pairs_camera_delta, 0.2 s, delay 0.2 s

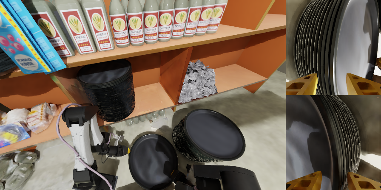R 193 467 567, -23 21 95, 70 72 1, 30. L -107 392 683, 85 31 43, 53 -50 -68, 33. Camera 865, -8 -72 -69

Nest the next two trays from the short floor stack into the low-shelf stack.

R: position x=-1 y=+3 z=+7 rotation rx=-0.1 ry=+0.1 rz=-1.6 grip=+1 | L: position x=+6 y=+10 z=-6 rotation rx=-3.2 ry=-0.6 rz=-0.3 grip=-1
